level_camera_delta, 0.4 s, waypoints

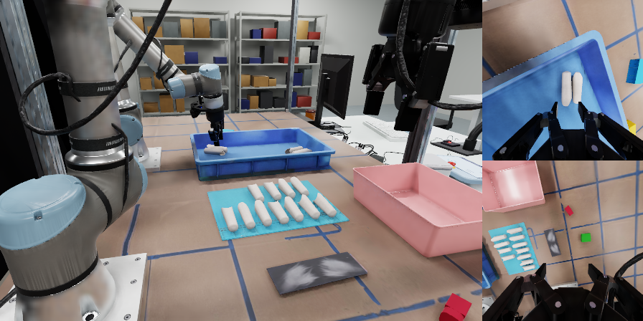R 204 98 384, -7 100 0, 1 0 -100, 87. L -95 376 1151, 6 96 26, 24 -27 93, 46. Camera 448, 0 37 93, 100 -1 0

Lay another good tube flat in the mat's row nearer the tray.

R500500500 L503538511500500500500
